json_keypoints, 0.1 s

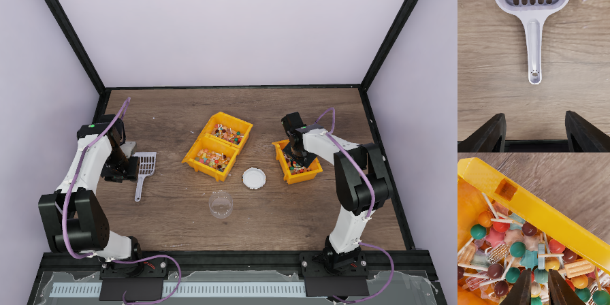R 361 -249 49, 27 -23 -93, -69 -72 -2, 12. L 240 332 135, -2 0 -100, 0 -100 0, 45. Camera -167 4 965, 52 1 -86, -1 -100 -1
{"right": {"points": [328.6, -221.4, 161.5, 372.3, -237.6, 49.7, 350.0, -260.9, 49.0]}, "left": {"points": [242.1, 331.8, 254.7, 240.3, 299.5, 134.7, 240.0, 364.4, 134.8]}}

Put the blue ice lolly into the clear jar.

{"right": {"points": [329.4, -224.1, 150.0, 373.2, -240.4, 38.3, 350.8, -263.7, 37.5]}, "left": {"points": [241.9, 331.7, 254.7, 240.1, 299.4, 134.7, 239.7, 364.5, 134.8]}}
